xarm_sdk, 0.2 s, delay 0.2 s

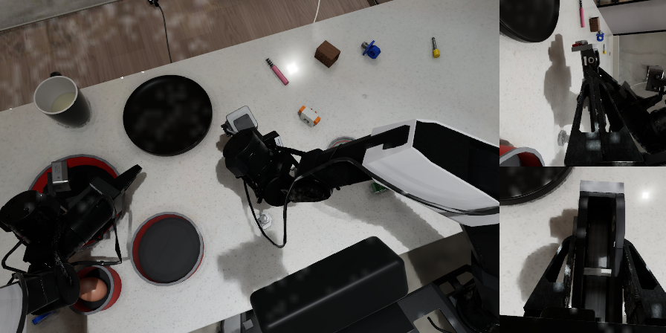R 437 -52 76, 75 -3 -66, 3 -100 8, 34. L 444 160 128, 50 -82 -27, -4 -33 94, 0. Camera 186 51 718, 29 -13 -95, -41 -91 0
right.set_servo_cartesian([437.0, -51.6, 76.1, 173.3, -48.5, 6.8])
right.set_gripper_position(287)
left.set_servo_cartesian([443.8, 160.4, 128.4, 105.7, -11.5, 28.1])
left.set_gripper_position(0)

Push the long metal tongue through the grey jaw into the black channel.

right.set_servo_cartesian([446.2, -35.9, 62.2, 173.1, -53.8, -3.8])
right.set_gripper_position(0)
left.set_servo_cartesian([440.0, 231.5, 143.8, 115.1, -18.1, 29.6])
